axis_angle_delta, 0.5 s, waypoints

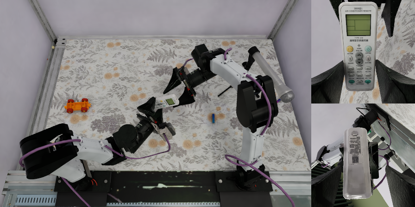R 275 -29 188, -31 86 -41, -38 -51 -77, 69. L 243 20 186, 77 -63 6, -34 -49 -80, 46. Camera -184 21 976, 48 1 -88, 0 -100 -1

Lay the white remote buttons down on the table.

right position: -1.4 1.1 1.3; rotation: 0.86 -0.50 -0.08 3.7; gripper: 6.8
left position: 0.0 0.0 0.0; gripper: 3.1
